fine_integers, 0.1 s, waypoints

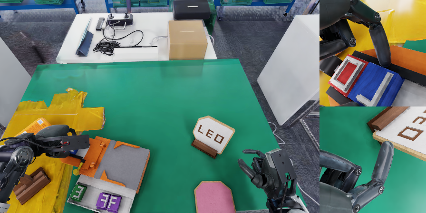R 370 -306 151, 55 78 -30, 74 -62 -27, 36, tips 79 128 64, 55 134 145, 33 95 74, 11 104 76, -11 113 68. L 449 296 86, -5 -19 -98, -96 28 0, 43, tips 51 -123 97, 3 -141 151, -10 -96 73, -31 -98 75, -50 -97 68. Camera 153 -23 734, 59 -2 -81, -2 -100 1
37011,-30559,15113,-19730,-6867,-12515,3640,7950,12774,6419,5538,13409,14454,3280,9548,7387,1083,10414,7629,-1144,11326,6760,44932,29640,8579,17837,-23848,1808,4270,5123,-12311,9690,274,-14138,15089,-1026,-9609,7327,-3087,-9756,7495,-5010,-9716,6830

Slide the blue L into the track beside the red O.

36905,-30544,15069,-19732,-6904,-12449,3996,7851,12821,6351,5512,13260,14402,3280,9549,7387,1082,10418,7614,-1144,11326,6760,44730,29426,10457,17798,-23875,1972,4766,5122,-12312,9689,280,-14097,15076,-1025,-9605,7340,-3086,-9757,7493,-5010,-9719,6823
